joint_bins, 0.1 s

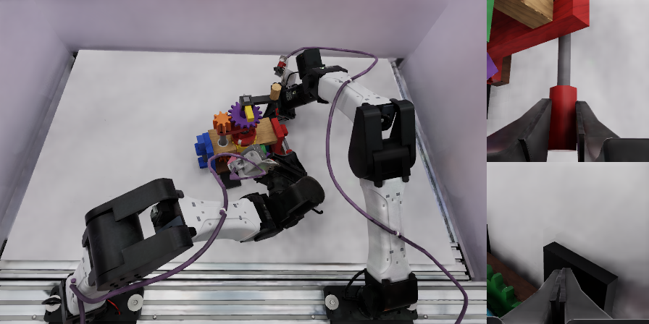R joints 12 145 117 -40 -43 9, 488 -81 24, 13 73 -68, 25 -68 -69, 0. L joints -68 124 73 23 -63 -82, 327 -131 99, 98 -2 -21, 16 -57 81, 16. Camera -2 3 704, 46 -3 -89, 0 -100 3

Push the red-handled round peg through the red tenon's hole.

128 128 128 128 128 128 0 130 128 128 130 130 130 0
